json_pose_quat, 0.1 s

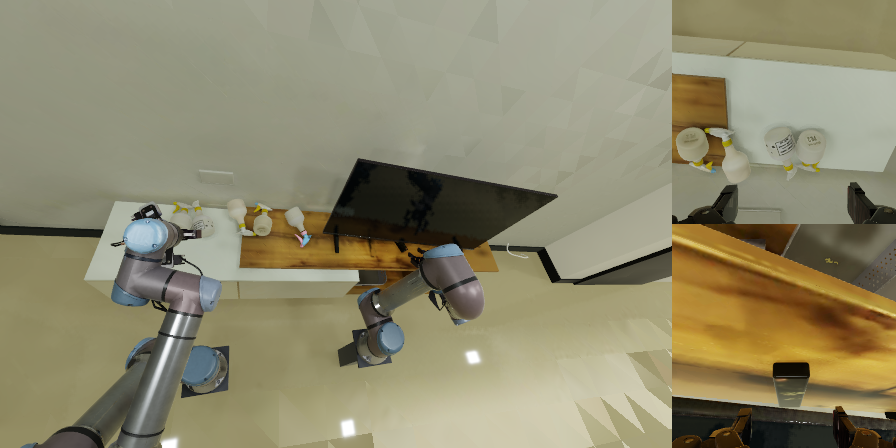R 429 -668 70, 81 29 -50, -34 94 0, 67. L 369 413 408, 49 0 -87, -2 100 -1, 88. Camera -119 201 1299, 49 -30 -82, -15 -95 26
{"right": {"position": [0.429, -0.668, 0.070], "rotation": [0.492, -0.151, 0.853, 0.086], "gripper": 0.067}, "left": {"position": [0.369, 0.413, 0.408], "rotation": [0.253, -0.008, 0.967, -0.001], "gripper": 0.088}}

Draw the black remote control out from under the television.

{"right": {"position": [0.433, -0.667, 0.060], "rotation": [0.494, -0.152, 0.852, 0.087]}}
